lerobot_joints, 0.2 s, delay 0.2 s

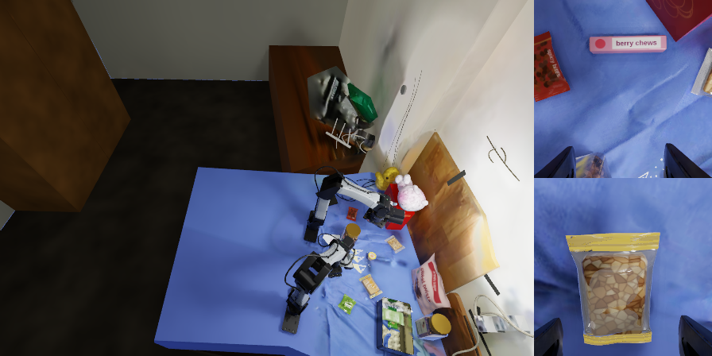R joints 61 92 56 -55 0 38, 126 -5 53, -1 -2 -100, 40 -92 2, 72. L joints -3 89 76 -71 -22 -71, 293 277 163, 11 36 -92, 93 -36 -3, 55. Camera -34 -550 1382, -19 59 -78, 95 30 0
{"right_j1.pos": 61.0, "right_j2.pos": 91.9, "right_j3.pos": 56.2, "right_j4.pos": -55.3, "right_j5.pos": 0.2, "right_j6.pos": 37.6, "right_grip.pos": 74, "left_j1.pos": -3.2, "left_j2.pos": 89.3, "left_j3.pos": 75.9, "left_j4.pos": -71.4, "left_j5.pos": -21.9, "left_j6.pos": -70.7, "left_grip.pos": 56}

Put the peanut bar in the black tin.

{"right_j1.pos": 61.0, "right_j2.pos": 91.9, "right_j3.pos": 56.2, "right_j4.pos": -55.3, "right_j5.pos": 0.2, "right_j6.pos": 37.6, "right_grip.pos": 74, "left_j1.pos": 7.9, "left_j2.pos": 81.6, "left_j3.pos": 60.9, "left_j4.pos": -63.7, "left_j5.pos": -19.7, "left_j6.pos": -69.1, "left_grip.pos": 57}
